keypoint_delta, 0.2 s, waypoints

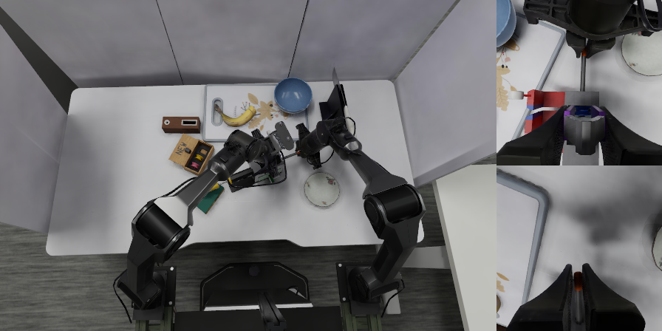R 173 932 339, -19 98 10, 37 16 -92, 8. L 79 854 297, 39 90 20, 39 3 -92, 29. Camera 998, 0 95 30, 100 0 0

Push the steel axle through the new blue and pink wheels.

R490500496499501496495500505 L500502500498499506503499494
